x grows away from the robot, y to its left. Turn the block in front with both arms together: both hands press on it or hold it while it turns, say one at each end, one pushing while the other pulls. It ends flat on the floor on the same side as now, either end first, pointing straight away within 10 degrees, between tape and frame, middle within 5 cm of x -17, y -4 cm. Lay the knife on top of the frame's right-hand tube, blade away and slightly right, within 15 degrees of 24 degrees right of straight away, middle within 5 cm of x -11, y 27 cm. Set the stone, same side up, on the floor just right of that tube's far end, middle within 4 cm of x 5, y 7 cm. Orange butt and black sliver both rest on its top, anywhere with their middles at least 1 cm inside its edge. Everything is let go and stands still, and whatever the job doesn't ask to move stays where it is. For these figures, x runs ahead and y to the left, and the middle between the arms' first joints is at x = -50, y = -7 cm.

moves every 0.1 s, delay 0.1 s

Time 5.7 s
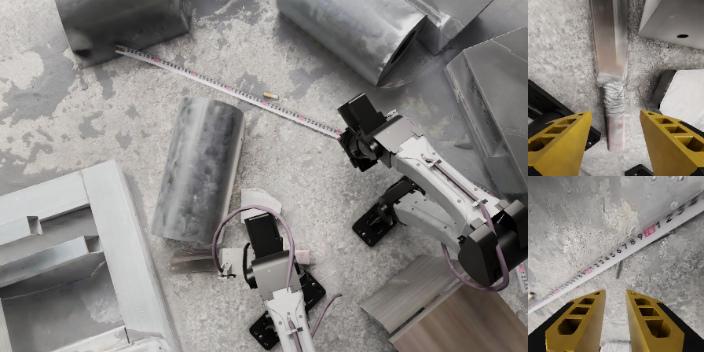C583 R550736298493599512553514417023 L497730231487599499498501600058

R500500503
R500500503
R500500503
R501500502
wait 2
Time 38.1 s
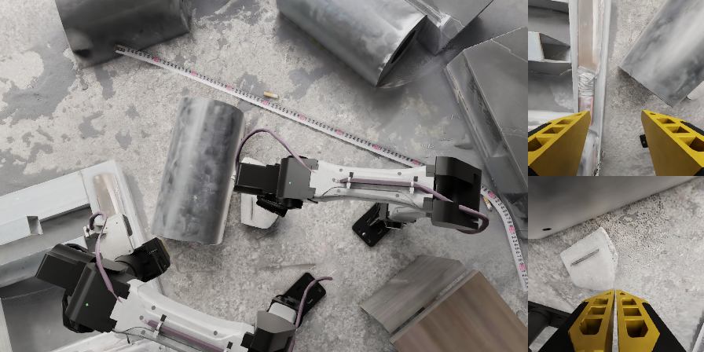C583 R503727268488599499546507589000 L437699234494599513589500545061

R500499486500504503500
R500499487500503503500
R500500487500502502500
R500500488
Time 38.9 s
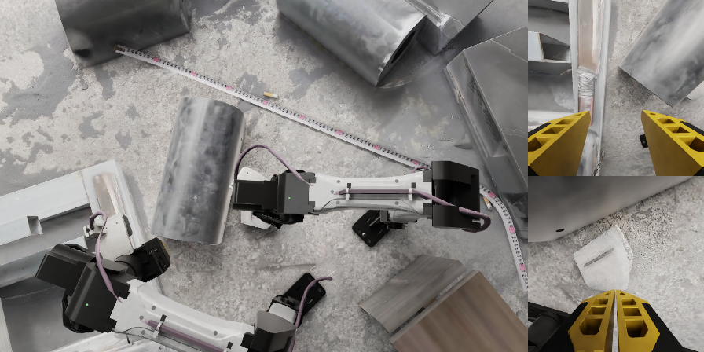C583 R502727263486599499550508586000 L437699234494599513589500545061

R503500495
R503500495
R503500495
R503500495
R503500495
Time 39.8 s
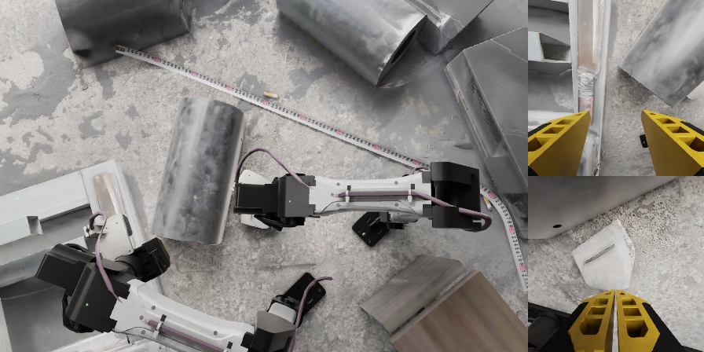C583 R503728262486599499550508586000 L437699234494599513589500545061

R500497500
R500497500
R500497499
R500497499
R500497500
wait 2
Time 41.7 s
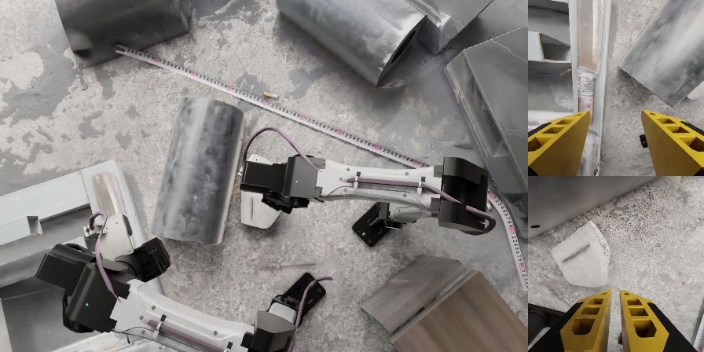C583 R509726274491600501549504587011 L437699234494599513589500545061

R499482529499491502500
R498484529499491502506
R500486532498491500506
R501486539498491499500
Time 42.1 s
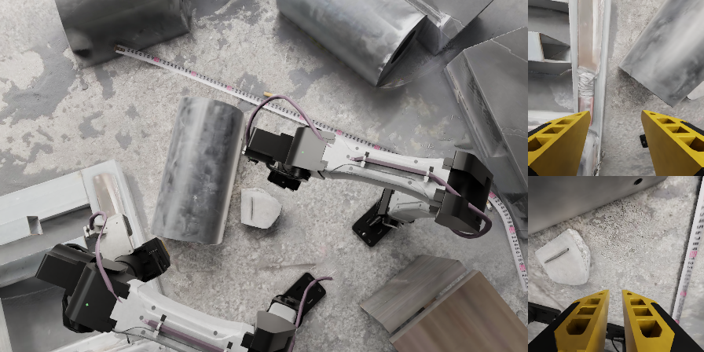C583 R511721285491600501545503589016 L437699234494599513589500545061

R498492530498491499500
R497496531497490499505
R497496534497491498505
R496495542497491498500
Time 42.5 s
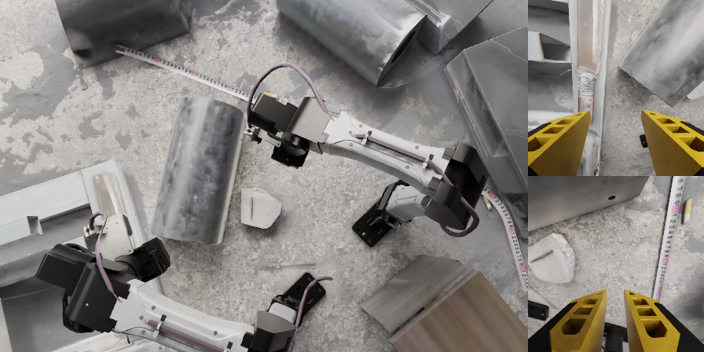C583 R512718296493600501540502592020 L437699234494599513589500545061

R495497532498492499500
R493500533498491499500
R491502536498491498500
R489504544498492498500
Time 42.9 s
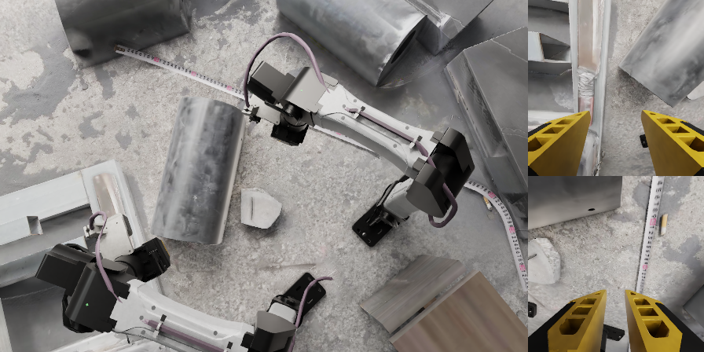C583 R511717308495600500534501594021 L437699234494599513589500545061

R492504534498493498500
R491506533498493498500
R488507536498493498500
R485510543499493497500
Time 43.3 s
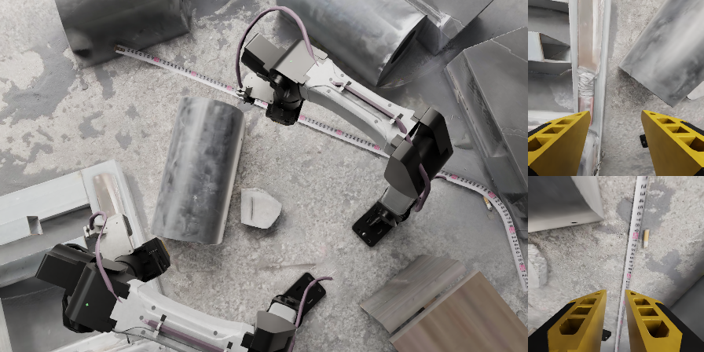C583 R507718319496600500529501596021 L437699234494599513589500545061

R490511534498494497500
R491518531499494497500
R492523530499495498500
R492527530499496498500
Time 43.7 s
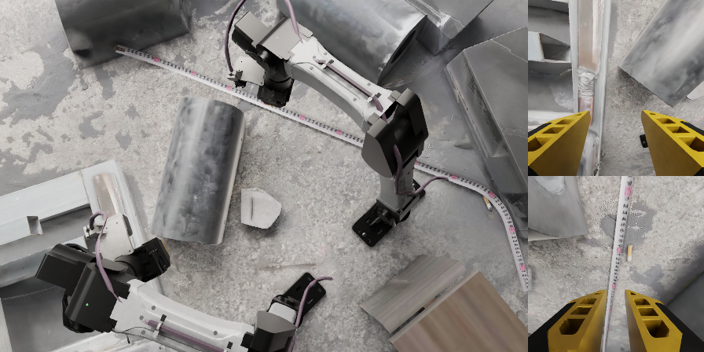C583 R504722328499600499524501597021 L437699234494599513589500545061

R494525527498496498500
R495523520499497499500
R496522513
R498522508
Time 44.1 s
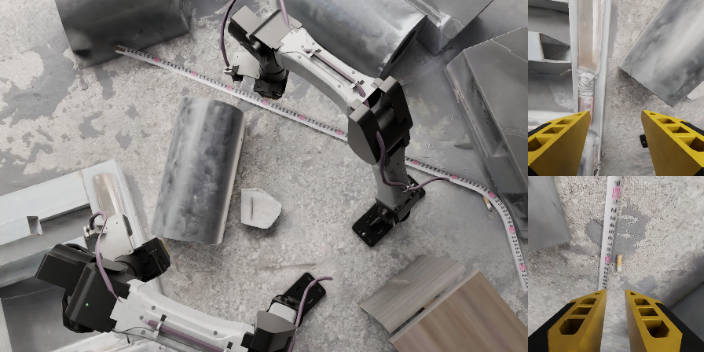C583 R502727334500600500521500598021 L437699234494599513589500545061

R502524504497500498500
R505525501496500497500
R504524501496500497500
R504524501496500497500
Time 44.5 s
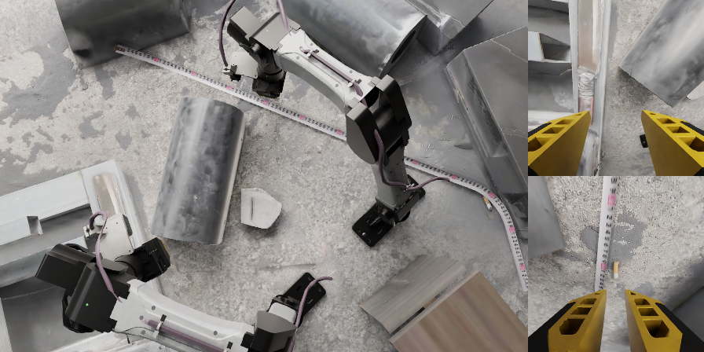C583 R501730335499600501520499598021 L437699234494599513589500545061

R504524502496500498500
R504525501496500497500
R505521501496500497500
R505518501496500497500
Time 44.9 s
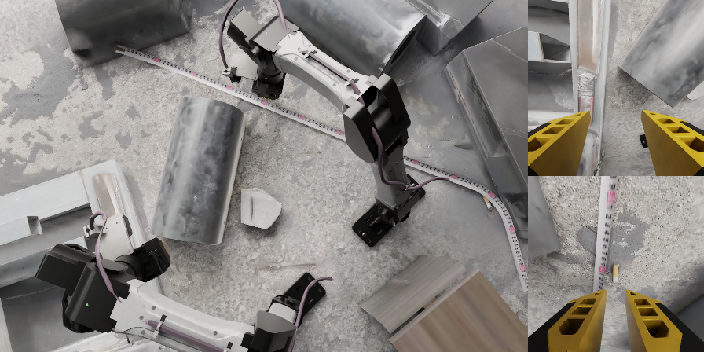C583 R501733335499600501520499598021 L437699234494599513589500545061

R504516501497500498500
R504516501497501498500
R505515501496501498500
R504513501497501498500
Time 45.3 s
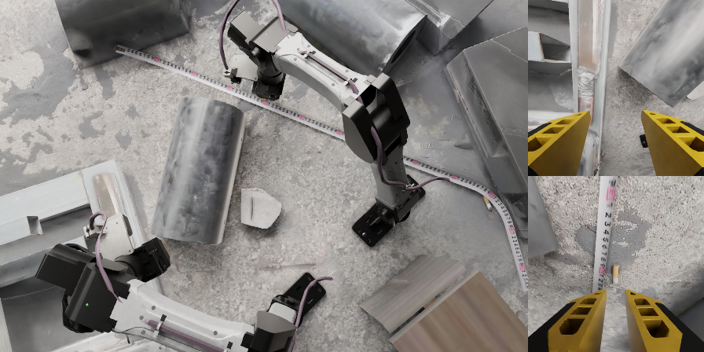C583 R501734335499600501520499598021 L437699234494599513589500545061

R504513501497501498500
R504513501497501498500
R504513501497501498500
R504513501497501498500
R504512501497501498500
R503509501
R501504500
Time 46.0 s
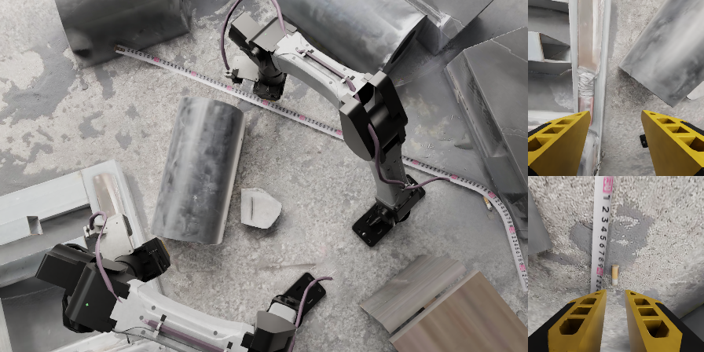C583 R502737335501600499521501598021 L437699234494599513589500545061

hold
hold
R499509500
R499516500
R501520499
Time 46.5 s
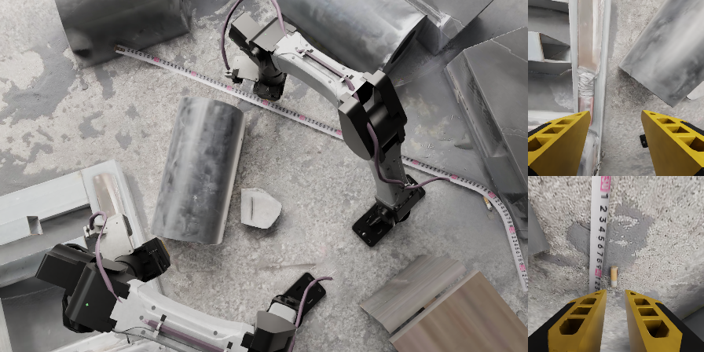C583 R502738336501600500521500598021 L437699234494599513589500545061

R502517497
R501513498
R500510499
R500510499
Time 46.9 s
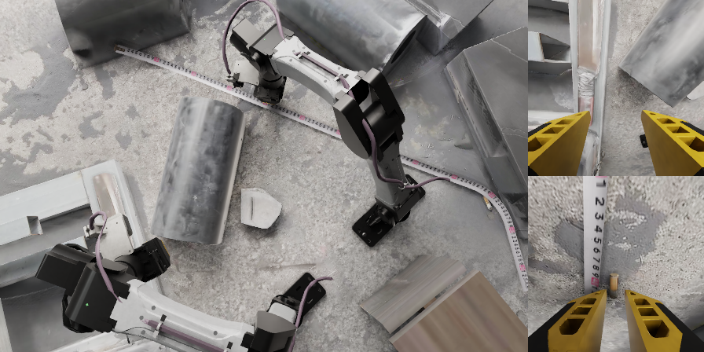C583 R502743335501600499521501598021 L437699234494599513589500545061

R500509499
R500509499
R500510499
R501509499
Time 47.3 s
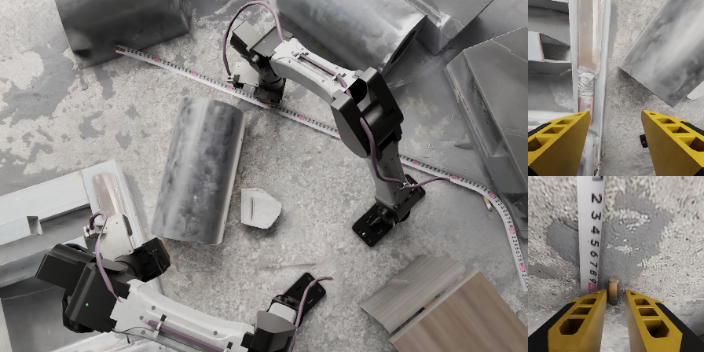C583 R502746335501600499521501598021 L437699234494599513589500545061

R501507499
R501505498
R501505498
R501505498
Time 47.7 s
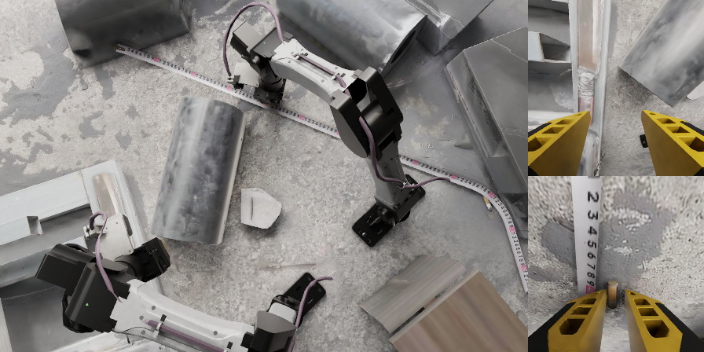C583 R502746336501600499521500598021 L437699234494599513589500545061

R501505498
R501505498
R501505498
R501505498
R501505499
R501505499
R501504499
R501505499
R501504499
R501504499499499499495
R501505499499499499495
R501505499499499499495
R501504498499500499495
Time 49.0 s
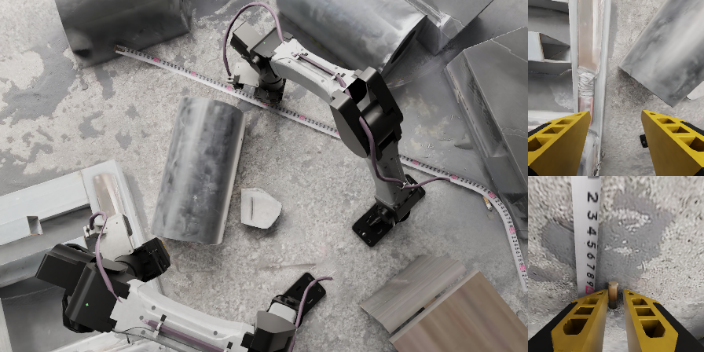C583 R502746336501600500521500598016 L437699234494599513589500545061

R502504498499500499495
R502505498499500499495
R502505498498500499495
R502504498498500499495
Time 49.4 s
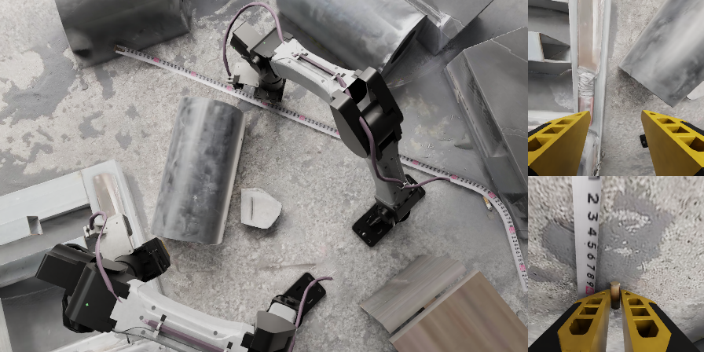C583 R502746336501600500521500598010 L437699234494599513589500545061

R502504498499500499495
R502505498499500499495
R502505498499500499508
R502505498
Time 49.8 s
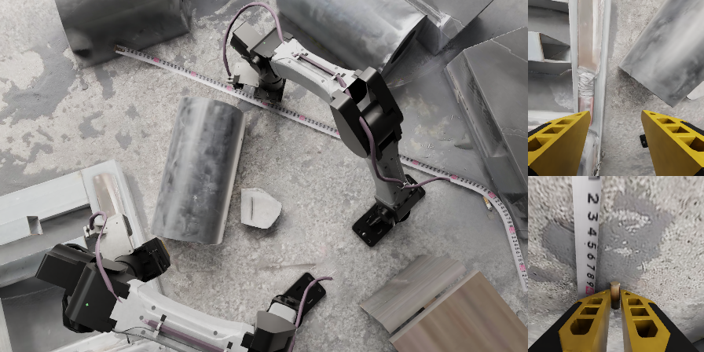C583 R502746336501600500521500598010 L437699234494599513589500545061

R502505498
R502487498
R502470498
R502449494
R496429497503501504500
